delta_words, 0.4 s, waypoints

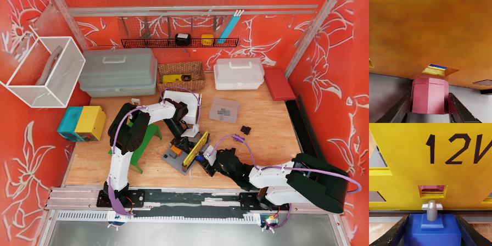R 58 806 294, -69 50 53, 60 -1 80, 43. L 10 802 329, 50 64 -58, -48 -35 -80, 34. Camera 845, -2 86 51, 100 2 0

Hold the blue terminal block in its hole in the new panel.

R right 14 up 12 near 8 tipnear 3 cw 2 tipright 2 close 43 L left 13 up 26 away 21 tipaway 1 cw 3 tipright 1 close 34
